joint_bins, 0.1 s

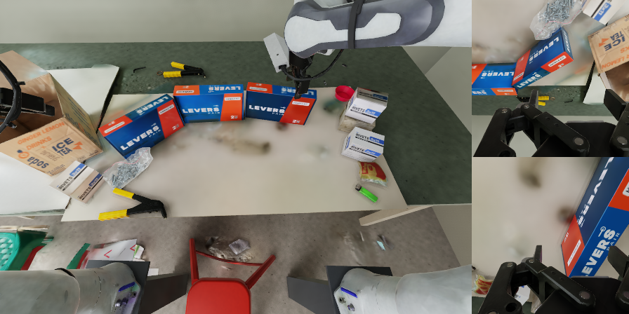R joints -10 23 34 -97 -19 115 108, 620 -190 232, 2 -8 -100, 98 18 0, 88. L joints 2 -64 9 -160 5 126 3, 350 447 395, 49 -1 -87, -2 100 -2, 88. Camera 71 0 702, 50 1 -87, 2 -100 -1

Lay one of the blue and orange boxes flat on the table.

133 135 125 139 128 126 136 255 128 128 128 128 128 128 128 255
